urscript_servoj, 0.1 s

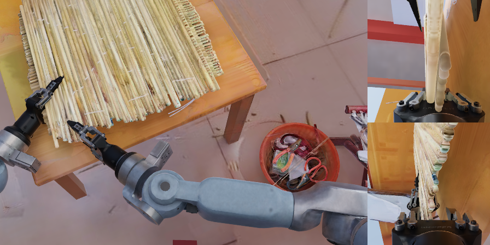R joints -36 76 -31 91 117 30 14, 556 149 521, 84 47 -27, -25 -10 -96, 53. L joints 12 -59 33 -38 47 -43 -32, 704 138 511, 62 -78 -7, -11 0 -99, 22. Camera 124 53 1385, 37 -16 -92, -39 -92 0
servoj([-0.6349, 1.3289, -0.5493, 1.5808, 2.0490, 0.5249, 0.2494]) # right
rq_move(125) # right
servoj([0.2124, -1.0318, 0.5747, -0.6583, 0.8241, -0.7465, -0.5669]) # left
rq_move(201) # left

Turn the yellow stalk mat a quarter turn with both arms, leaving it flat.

servoj([-0.5524, 1.3160, -0.5586, 1.6677, 2.0528, 0.5646, 0.5035]) # right
rq_move(101) # right
servoj([0.2187, -1.0267, 0.5676, -0.6636, 0.8327, -0.7419, -0.5692]) # left
rq_move(138) # left
